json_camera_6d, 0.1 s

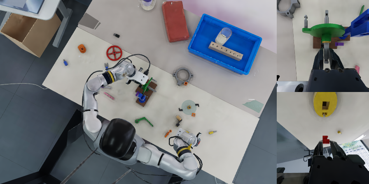R 311 264 1370, 52 24 82, 47 -88 -3, 18. L 11 -52 1418, 42 38 82, -52 85 -13, 12. Camera 1468, 0 -17 -98
{"right": {"position": [0.311, 0.264, 1.370], "rotation": [-0.715, -0.401, 0.573, 0.468, -0.883, -0.033], "gripper": 0.018}, "left": {"position": [0.011, -0.052, 1.418], "rotation": [0.748, 0.370, -0.552, -0.517, 0.846, -0.133], "gripper": 0.012}}

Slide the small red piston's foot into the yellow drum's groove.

{"right": {"position": [0.322, 0.272, 1.383], "rotation": [-0.754, -0.209, 0.622, 0.334, -0.938, 0.091], "gripper": 0.000}, "left": {"position": [0.011, -0.053, 1.418], "rotation": [0.748, 0.370, -0.551, -0.516, 0.846, -0.133], "gripper": 0.000}}
